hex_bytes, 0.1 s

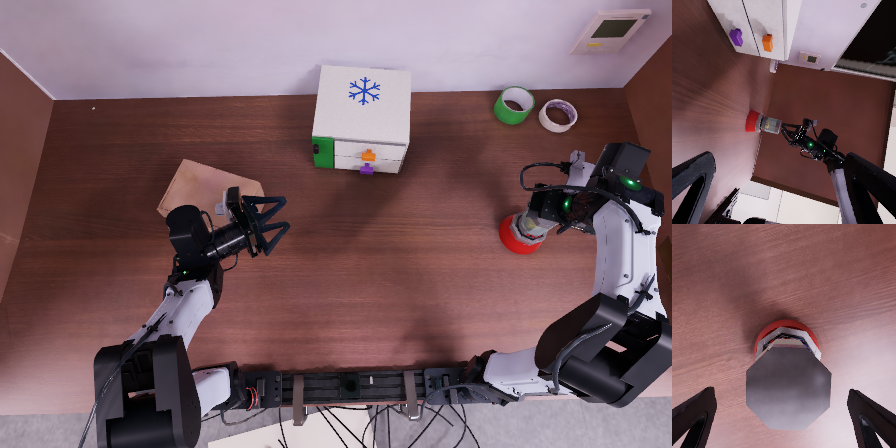R 444 738 314, 9 94 34, 96 1 -28, 85. L -108 711 294, 84 15 52, 3 -98 22, 82. Camera 894, 0 93 36, 100 0 0

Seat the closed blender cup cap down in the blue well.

7DE8057EA8008008001778008008008008008001EE
